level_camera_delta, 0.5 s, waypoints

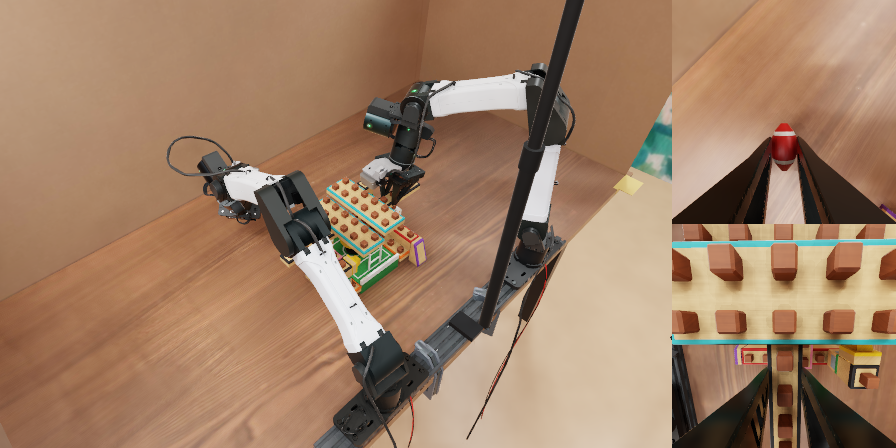R 127 759 858, -20 97 -17, -67 0 74, 31. L -225 864 923, 7 81 58, 99 0 -12, 25. Camera 912, 0 70 71, 100 0 0

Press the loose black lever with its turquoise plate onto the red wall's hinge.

R502504499500500499488 L500500500499501500496
